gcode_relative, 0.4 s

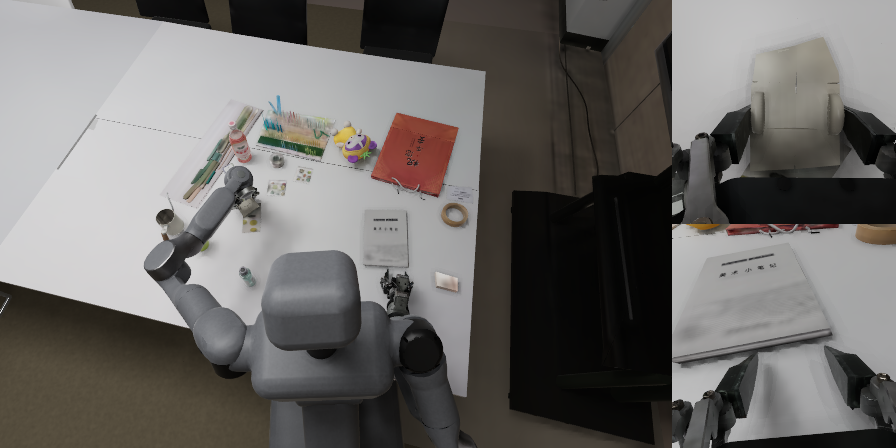R 315 -253 18, 83 -14 -53, -17 -99 -1, 62. L 643 335 10, 28 19 -94, 57 -82 1, 71. Camera -139 -43 1278, 47 0 -88, -3 -100 -2

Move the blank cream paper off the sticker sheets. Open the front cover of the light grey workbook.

T1 G91 G1 X20.1 Y-1.9 Z-2.0 A0.7 B-0.5 C0.4 S61.6
T2 G91 G1 X0.0 Y4.5 Z16.2 A-0.1 B0.0 C-0.1 S65.8
